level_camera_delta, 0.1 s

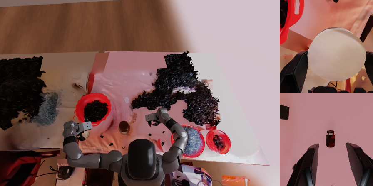R 117 1135 424, -18 98 -4, -15 2 99, 36. L -346 1034 310, 14 99 4, 32 -1 -95, 69. Camera 1175, 1 86 51, 100 -1 0

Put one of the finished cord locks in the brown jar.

R500523499500500498499 L500500500500500500459
